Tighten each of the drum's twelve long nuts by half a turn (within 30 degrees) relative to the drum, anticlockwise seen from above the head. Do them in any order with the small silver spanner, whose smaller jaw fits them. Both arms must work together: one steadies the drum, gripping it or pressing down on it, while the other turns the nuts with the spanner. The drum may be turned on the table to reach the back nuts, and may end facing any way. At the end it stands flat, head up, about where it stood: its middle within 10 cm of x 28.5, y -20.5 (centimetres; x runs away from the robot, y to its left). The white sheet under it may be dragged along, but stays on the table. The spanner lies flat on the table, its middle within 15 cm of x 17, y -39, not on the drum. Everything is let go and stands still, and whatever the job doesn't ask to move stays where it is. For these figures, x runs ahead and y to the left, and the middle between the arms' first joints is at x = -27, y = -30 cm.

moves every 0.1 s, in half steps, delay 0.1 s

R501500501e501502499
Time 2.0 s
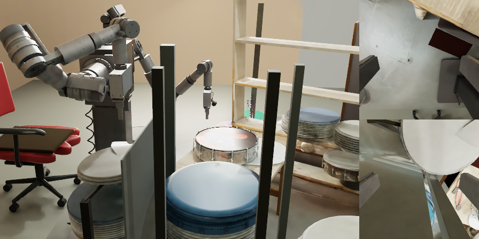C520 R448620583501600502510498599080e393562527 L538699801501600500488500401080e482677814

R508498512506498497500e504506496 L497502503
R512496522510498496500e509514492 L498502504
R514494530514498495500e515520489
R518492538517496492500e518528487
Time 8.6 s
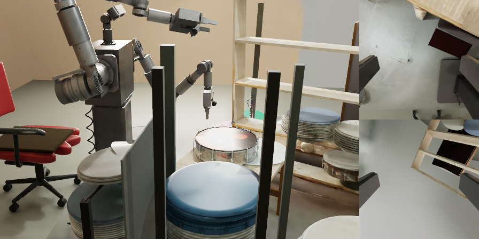C520 R533552665595520522471543586080e398506608 L539699801501600500488500401080e482677814

R518516529492488500500e531498504
R525522540490482501500e539498508
R527530548486480502500e549500510
R530538554483476502500e559502512
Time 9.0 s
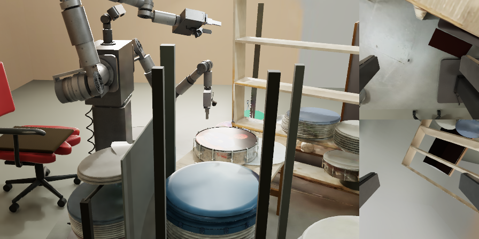C520 R537555673593521531462549579080e405506609 L539699801501600500488500401080e482677814

R529552560481472503500e566504513
R528566561479470503500e573508515
R525578564476468506500e579512515
R519592563474466507500e583516517
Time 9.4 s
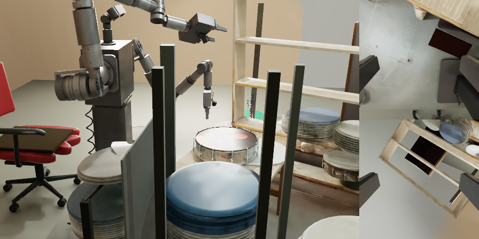C520 R543566686583529547446559559080e418507612 L539699801501600500488500401080e482677814

R514602560473464509500e587520519
R506618557468462510500e588526520
R502628547470462511500e592532519
R494640538467460514500e595538516
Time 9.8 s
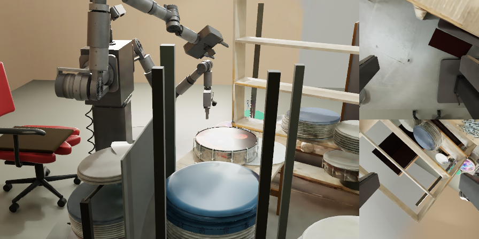C520 R545588699566545560430566527080e436512616 L539699801501600500488500401080e482677814

R487648528468462515500e592544519
R482652516464462514500e590550522
R477654502462462515500e585554523
R472654493464462517500e582558523
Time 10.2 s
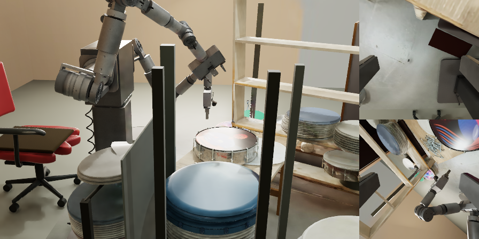C520 R541618703541567561421560487080e454521620 L539699801501600500488500401080e482677814

R473652479464464514500e578562521
R473646470463466512500e573564521
R472640460463468512500e567566520
R474630456464470511500e561568520
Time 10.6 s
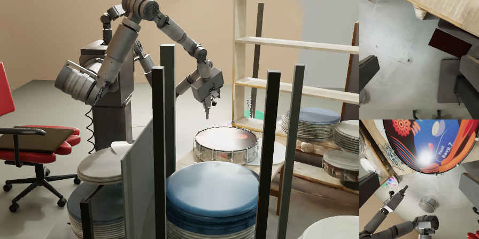C520 R536649698519586547426544450080e470533624 L539699801501600500488500401080e482677814

R477620451464470511500e554568521
R481608449466472510500e548566521
R487596453471478507500e541562519
R488584457473480506500e536558516
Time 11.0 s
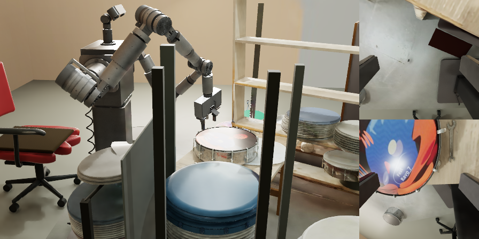C520 R532673687506597525437523426080e481546628 L539699801501600500488500401080e482677814

R492572459474480504500e530554516
R493560466479484503500e525548513
R496550469481486503500e521540511
R498538477486490502500e514532509
